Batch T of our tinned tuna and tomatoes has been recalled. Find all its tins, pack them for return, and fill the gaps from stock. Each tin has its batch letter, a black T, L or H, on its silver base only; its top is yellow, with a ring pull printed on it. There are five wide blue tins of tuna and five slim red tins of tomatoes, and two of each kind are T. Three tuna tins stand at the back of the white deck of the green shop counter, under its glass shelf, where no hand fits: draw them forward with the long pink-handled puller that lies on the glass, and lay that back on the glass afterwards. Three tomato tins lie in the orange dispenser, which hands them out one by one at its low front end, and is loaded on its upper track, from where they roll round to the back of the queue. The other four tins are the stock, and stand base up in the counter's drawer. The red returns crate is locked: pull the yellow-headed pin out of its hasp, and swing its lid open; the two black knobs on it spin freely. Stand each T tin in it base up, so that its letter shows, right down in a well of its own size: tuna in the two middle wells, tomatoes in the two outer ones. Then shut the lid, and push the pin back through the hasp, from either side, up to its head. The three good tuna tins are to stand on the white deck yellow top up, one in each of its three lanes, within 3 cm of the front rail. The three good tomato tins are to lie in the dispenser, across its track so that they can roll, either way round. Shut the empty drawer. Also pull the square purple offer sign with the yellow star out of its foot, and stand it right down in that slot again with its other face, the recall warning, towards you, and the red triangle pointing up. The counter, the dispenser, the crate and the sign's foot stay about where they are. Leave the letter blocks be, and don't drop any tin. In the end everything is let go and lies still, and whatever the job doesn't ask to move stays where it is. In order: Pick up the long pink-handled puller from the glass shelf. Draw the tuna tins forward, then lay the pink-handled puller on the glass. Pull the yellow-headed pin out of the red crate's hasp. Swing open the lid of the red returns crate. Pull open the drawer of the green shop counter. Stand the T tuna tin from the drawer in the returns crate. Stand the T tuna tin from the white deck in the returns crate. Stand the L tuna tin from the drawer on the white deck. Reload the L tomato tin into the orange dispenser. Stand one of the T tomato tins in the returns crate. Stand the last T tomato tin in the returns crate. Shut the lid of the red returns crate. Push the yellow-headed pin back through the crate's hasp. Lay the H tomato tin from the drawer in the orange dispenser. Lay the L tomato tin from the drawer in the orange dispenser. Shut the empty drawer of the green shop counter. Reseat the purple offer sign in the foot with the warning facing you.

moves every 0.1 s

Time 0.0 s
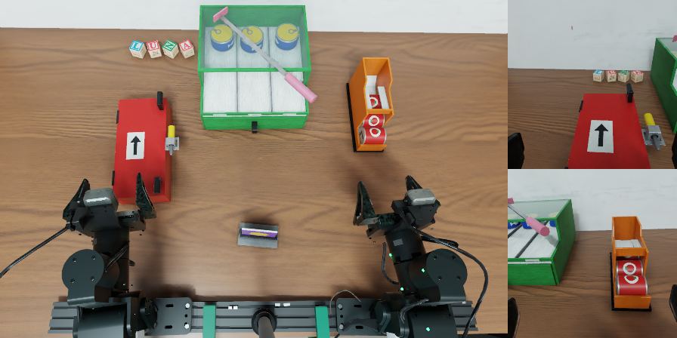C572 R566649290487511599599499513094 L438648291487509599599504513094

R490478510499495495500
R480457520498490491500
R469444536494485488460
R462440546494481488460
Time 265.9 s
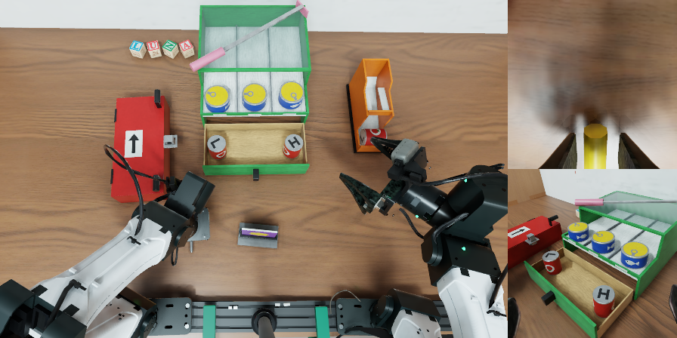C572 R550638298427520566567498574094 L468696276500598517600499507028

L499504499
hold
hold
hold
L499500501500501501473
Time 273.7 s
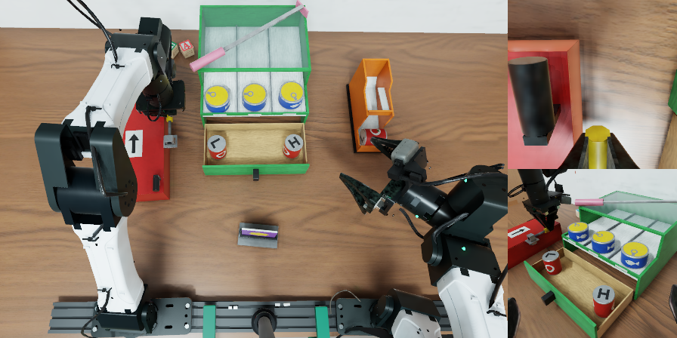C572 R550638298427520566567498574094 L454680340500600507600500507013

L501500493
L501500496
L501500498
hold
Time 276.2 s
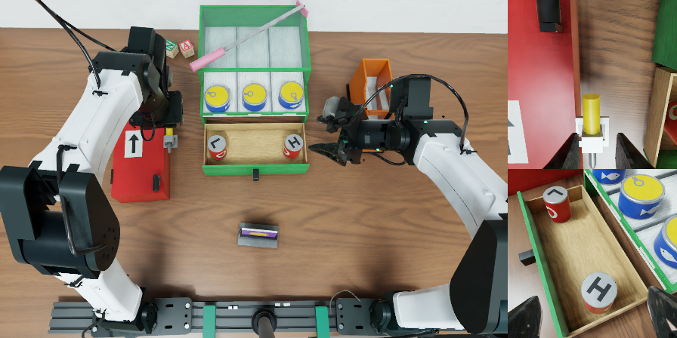C572 R536658319422556527530497595067 L456670329501599516600498507024

R474542526510467481500 L501456489531513480500
R479531522512470484500 L504466478531519477500
R486518510509481493500 L512471469532525479540
R490514499504491500500 L518470466534528481540
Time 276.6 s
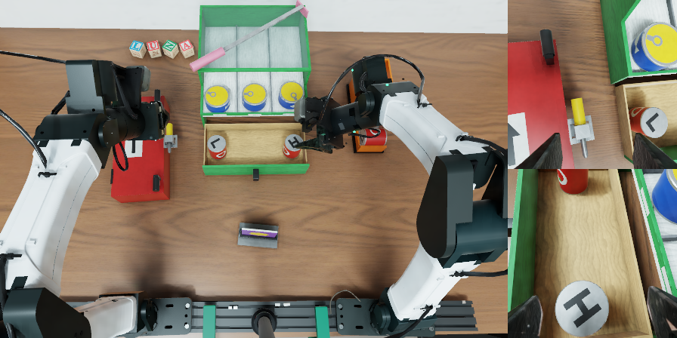C572 R528671325426567506498490599067 L455653324527577557596477486055

R494509494499496502500 L521470462537530486540
R495508493497498502500 L523471458538531490530
R495506493497498502500 L524476453539532496518
R495506493497498502500 L524479451540532499500
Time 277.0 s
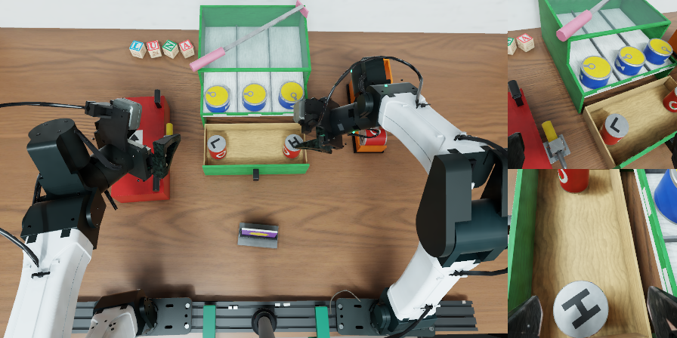C572 R528671325426567506498489599067 L460641311550542576586484452093

R495506493497498502500 L519482454536528504500
R495506493497498502500 L515484459533524507500
R496506494497499502500 L515495475517518502500
R497504496 L517510488501515496500
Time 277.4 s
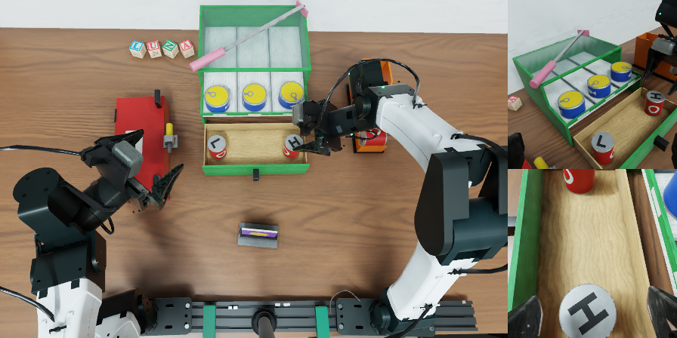C572 R527673324426567504496491599067 L465635300564520574575506434093

R499501498 L512513496495510495500
L506512499495506497500
L505507499497504498500
L504505499498503499500
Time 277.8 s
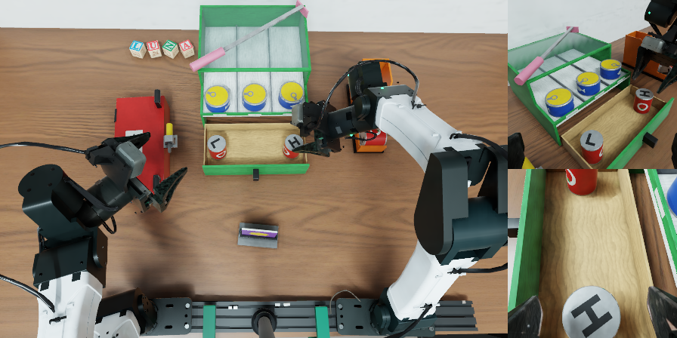C572 R527673324425566503496491600067 L466638300567521571572502431093

L503505500498503499500
L502505500498502499500
L502504500
L501503500
